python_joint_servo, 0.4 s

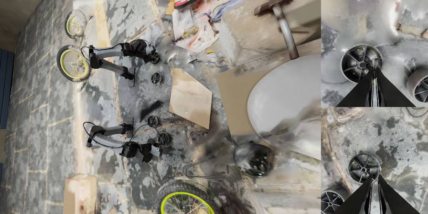R joints -20 96 69 -44 -5 -10, 355 -364 85, 33 -2 -94, -15 -99 -3, 16. L joints 19 81 47 -37 -2 -9, 277 350 61, 30 15 -94, 47 -88 2, 8. Camera 734 -173 842, -44 11 -89, 90 1 -44
right.servo_j([-0.354, 1.676, 1.207, -0.769, -0.093, -0.183])
right.gripper.move(0.016)
left.servo_j([0.328, 1.408, 0.818, -0.643, -0.042, -0.166])
left.gripper.move(0.008)

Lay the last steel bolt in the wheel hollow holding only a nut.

right.servo_j([-0.366, 1.702, 1.235, -0.774, -0.072, -0.182])
left.servo_j([0.328, 1.445, 0.762, -0.545, -0.053, -0.171])
left.gripper.move(0.000)
